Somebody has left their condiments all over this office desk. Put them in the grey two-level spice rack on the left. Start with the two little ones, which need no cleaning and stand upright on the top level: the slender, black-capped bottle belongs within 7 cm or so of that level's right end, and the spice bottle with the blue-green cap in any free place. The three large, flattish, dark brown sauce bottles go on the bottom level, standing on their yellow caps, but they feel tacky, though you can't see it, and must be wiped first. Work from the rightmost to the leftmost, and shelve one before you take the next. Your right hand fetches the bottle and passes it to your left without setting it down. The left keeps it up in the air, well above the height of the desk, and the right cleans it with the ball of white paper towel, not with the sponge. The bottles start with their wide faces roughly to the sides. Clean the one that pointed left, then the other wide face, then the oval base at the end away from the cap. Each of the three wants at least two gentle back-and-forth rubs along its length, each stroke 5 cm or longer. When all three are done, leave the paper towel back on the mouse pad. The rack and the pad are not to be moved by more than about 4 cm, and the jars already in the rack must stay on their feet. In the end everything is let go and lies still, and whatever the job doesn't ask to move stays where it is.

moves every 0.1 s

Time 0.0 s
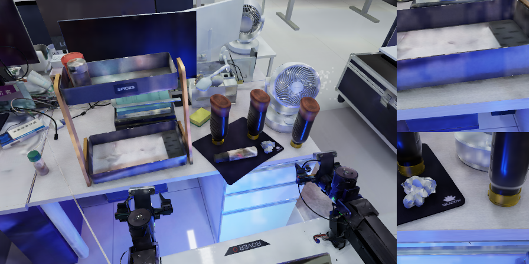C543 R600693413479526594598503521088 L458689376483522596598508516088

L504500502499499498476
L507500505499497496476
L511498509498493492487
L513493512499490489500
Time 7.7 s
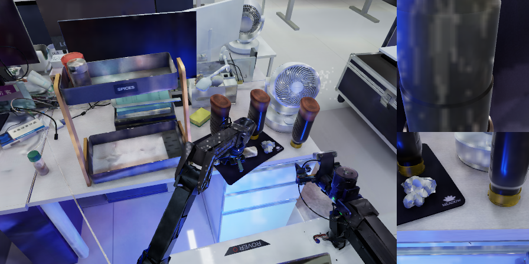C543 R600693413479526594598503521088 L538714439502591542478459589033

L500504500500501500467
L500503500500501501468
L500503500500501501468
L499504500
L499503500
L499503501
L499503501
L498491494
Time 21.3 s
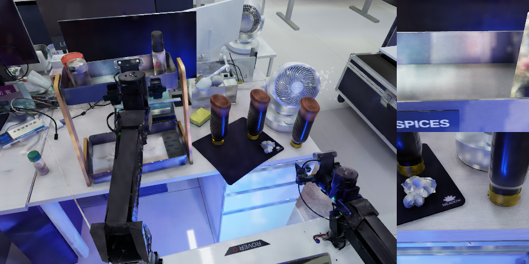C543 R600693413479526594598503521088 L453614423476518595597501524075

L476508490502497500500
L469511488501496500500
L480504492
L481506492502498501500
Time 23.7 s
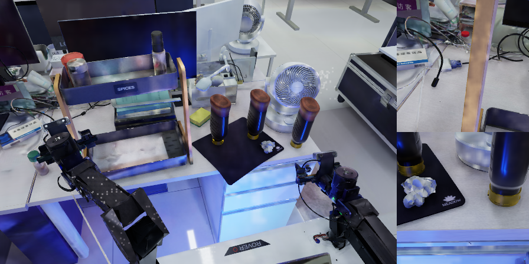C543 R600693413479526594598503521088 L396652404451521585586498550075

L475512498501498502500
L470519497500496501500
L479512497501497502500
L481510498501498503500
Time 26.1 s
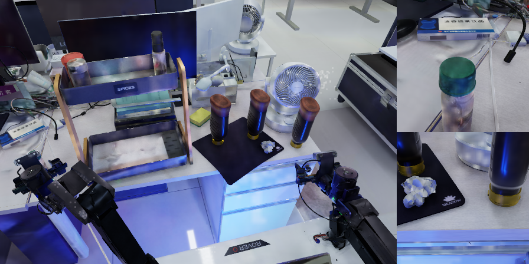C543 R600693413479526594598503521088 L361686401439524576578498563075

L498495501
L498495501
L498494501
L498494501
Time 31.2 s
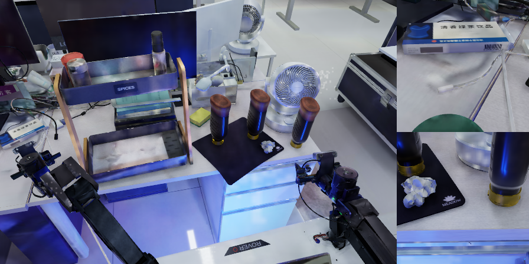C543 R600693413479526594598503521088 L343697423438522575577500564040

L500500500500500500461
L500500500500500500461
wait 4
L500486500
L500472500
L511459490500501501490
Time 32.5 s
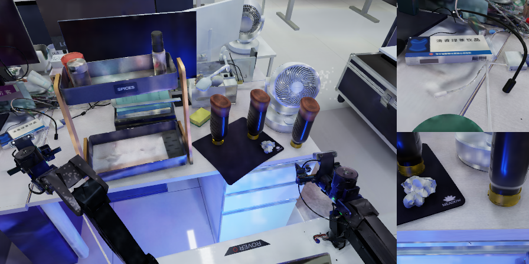C543 R600693413479526594598503521088 L353681415441524577579498562040

L517480486502503503490
L516475486502503504490
L521474482502503504490
L525471478502503503490
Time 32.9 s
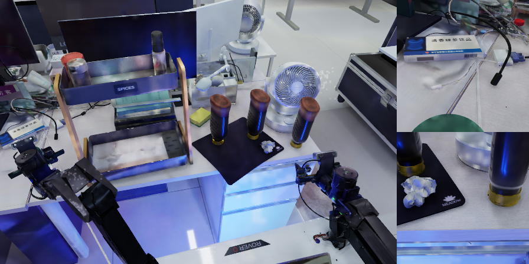C543 R600693413479526594598503521088 L361675408442523578580498560040

L516477486502503504490
L523473486502504503490
L534468480502505502490
L544455483503506503490
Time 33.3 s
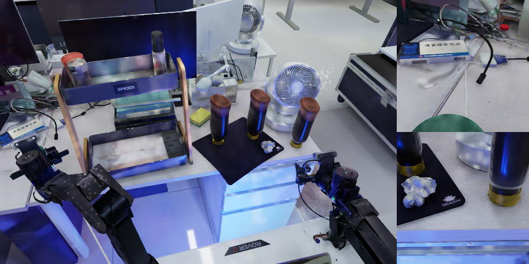C543 R600693413479526594598503521088 L371665401445521581582498557040

L547453489503506504490
L548460497502506502490
L549462504502507501490
L545461509502507501490
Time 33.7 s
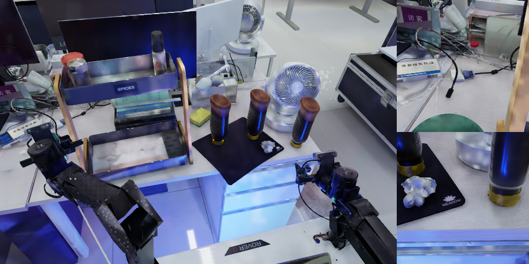C543 R600693413479526594598503521088 L389649401452517586587498549040

L543460513502506501490
L541457515503505502490
L541456515503505502490
L541456514503504502490
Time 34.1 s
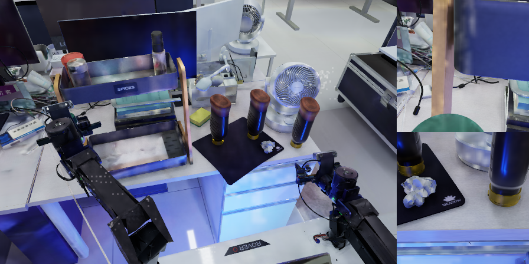C543 R600693413479526594598503521088 L406634407459514590591499542040

L541456514503504501490
L541456514503504501490
L540456514502504501490
L540457514502505501490
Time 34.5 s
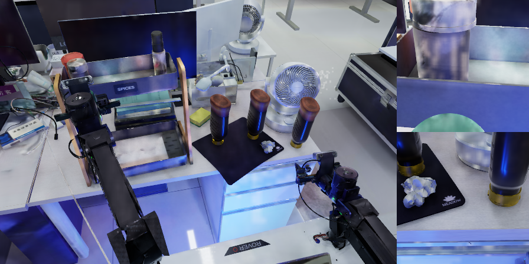C543 R600693413479526594598503521088 L422617414465511593594500535040

L539458515503505501490
L539460515502504501490
L539460515502504501490
L537461513502504501490
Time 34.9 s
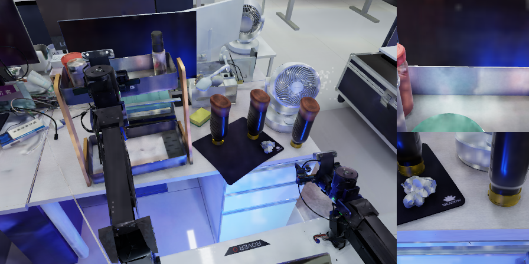C543 R600693413479526594598503521088 L438602421472509596596500528040

L534464512502503501490
L526473510502502501490
L519479507501502501490
L508488503
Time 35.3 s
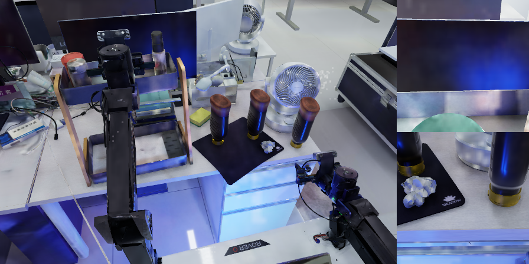C543 R600693413479526594598503521088 L448593425476507597597501524040

L502494500
L499496499
L500495499
L500495499
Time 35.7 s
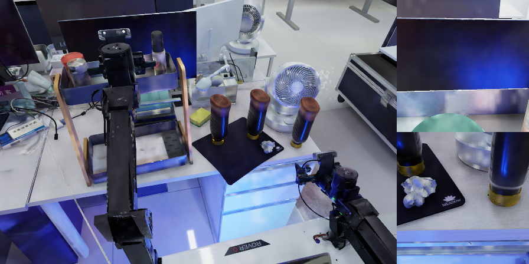C543 R600693413479526594598503521088 L448593425476508597597501524040

L500495499
L500495499
L500495499
L500495499
L500495499
L500496499
L500497499
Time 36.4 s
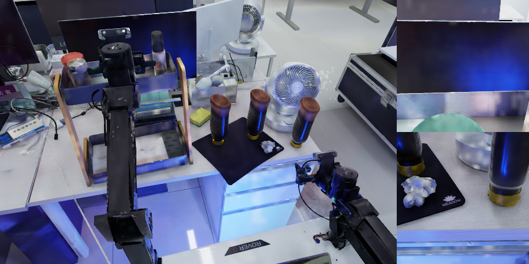C543 R600693413479526594598503521088 L448592425476508597597501524040

L500497499
L500497499
L500497499
L500497499
L500497499
L500498499
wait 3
L496500513
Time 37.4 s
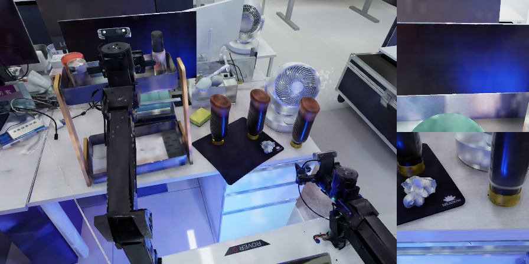C543 R600693413479526594598503521088 L448591425476506597597501524040

L493501527
L492504537
L491507539
L492504537
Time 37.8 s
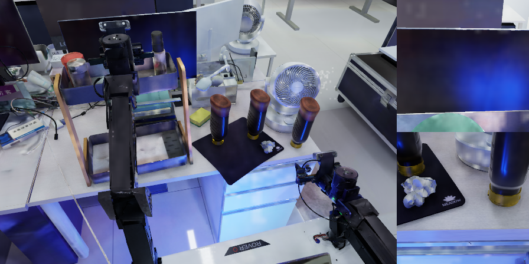C543 R600693413479526594598503521088 L445592439476506597597501524040

L493513532497500499490
L494524528493500498490
L494529524491501497490
L496531517491501497490
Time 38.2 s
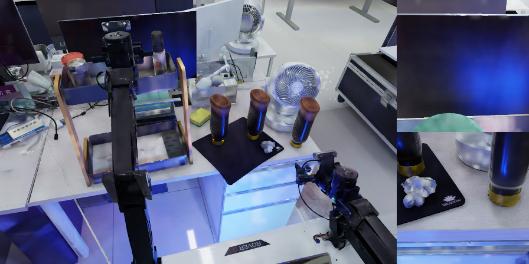C543 R600693413479526594598503521088 L443600449476514596597502524040

L498528510492500497490
L499524506493500497490
L499518504494500498490
L499517503496500498490
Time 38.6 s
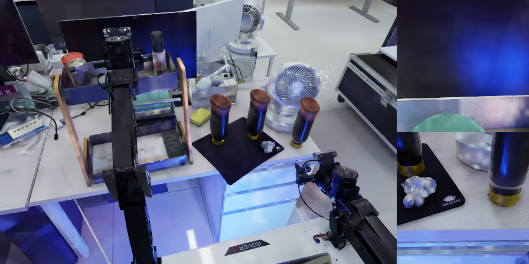C543 R600693413479526594598503521088 L442607451476521595597502524040

L499516502
L500512500
L500503498
L500500498
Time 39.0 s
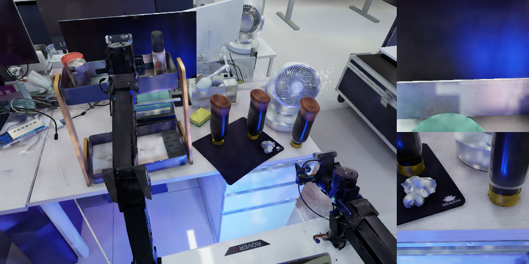C543 R600693413479526594598503521088 L442612452476523594597502524040

L500503498
L500506499
L500506499
L500502499
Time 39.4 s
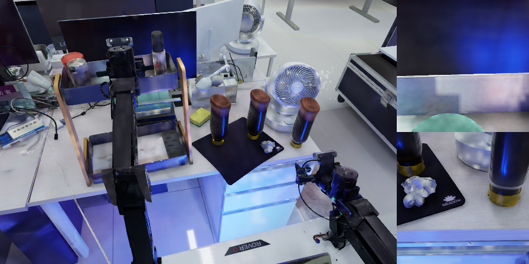C543 R600693413479526594598503521088 L442614452476522594597502524040

hold
hold
hold
hold
hold
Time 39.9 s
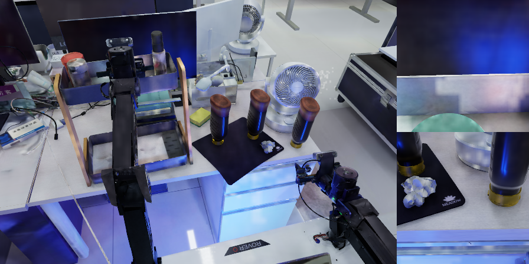C543 R600693413479526594598503521088 L442614452476522595597501524040

hold
hold
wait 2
R504488507502503500500 L500501499500500500540
R507475514504506500500 L500501499500500500540
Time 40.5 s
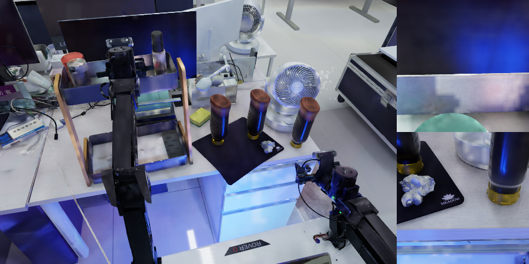C543 R601692414480527594598502520088 L442614451477522595597500524055

R510463521508508500500 L500501500500500500540
R511461524510508500500 L500503502499500500523
R510463524509508500500 L500504502499500500508
R507474516507506500500 L500503501
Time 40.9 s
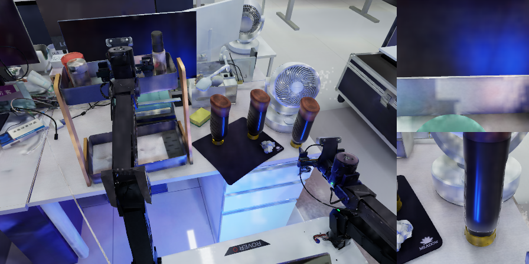C543 R604680422490520598599501510088 L442614451477521595597500524087

R507475518507506500500 L502501492
R508476524506507499500 L504499483
R509472526507508499500 L504496480
R508476521507507500500 L506495474
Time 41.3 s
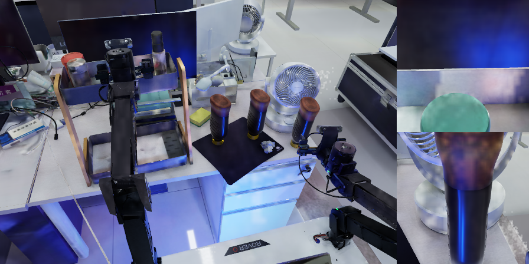C543 R607673431497515599600499503088 L443612444477521595597500524087

R507482517506505500500 L508497469
R506485514505504500500 L508496468
R504489509504503500500 L512501469499504498500
R502492503503502500500 L517509471499509496500
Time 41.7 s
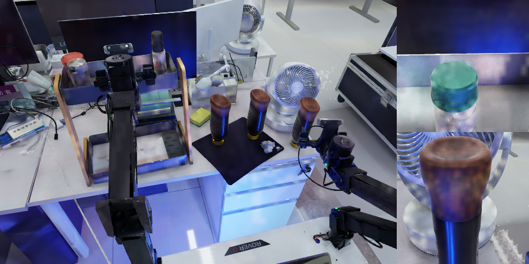C543 R608670435501511599600500499088 L448610431480520596598499521087

R502495501 L518511477499510496500
R502496501 L521513480500513495500
R501496500 L523516481501516494500
R500497500 L527517481501519492500
